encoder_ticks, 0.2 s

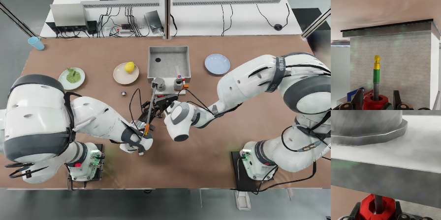R joints 30 31 45 -123 -116 114 138, 341 51 149, 85 28 -45, 32 -95 0, 43. L joints -77 24 0 -150 132 100 5, 310 77 126, 87 -48 -11, 49 87 -1, 40. Camera -54 20 937, 35 1 -94, -1 -100 -1
2384,2405,2557,644,729,3345,3616,43,1178,2317,2048,345,3551,3191,2101,40

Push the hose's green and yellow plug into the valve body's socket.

2384,2405,2557,644,729,3345,3616,3,1174,2349,2046,361,3547,3178,2095,40
